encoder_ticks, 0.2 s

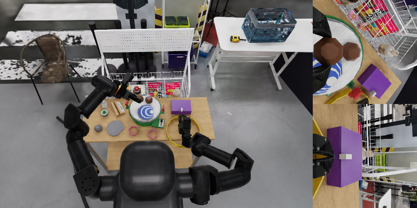R joints -28 -65 65 -120 -70 -3 -53, 535 -238 156, 93 -1 -38, -1 -100 1, 0. L joints -91 29 -82 -67 79 64 -26, 607 66 263, 22 -56 -80, -74 -63 24, 52. Camera -147 -31 1361, 54 -1 -84, -2 -100 1
1731,1313,2787,686,1249,2017,1449,0,1015,2382,1113,1289,2949,2777,1753,52

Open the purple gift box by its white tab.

1725,1332,2787,719,1251,2020,1463,0,1040,2399,1153,1315,3022,2791,1755,41
